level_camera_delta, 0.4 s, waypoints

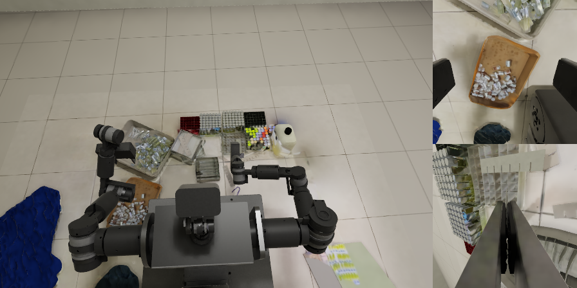R 103 1314 615, -1 82 58, 0 58 -82, 0. L -465 1157 497, 1 100 0, 100 -1 5, 86. Camera 1480, 0 89 46, 100 0 0

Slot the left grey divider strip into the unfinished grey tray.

R461499477487542527499 L500500500500500500500
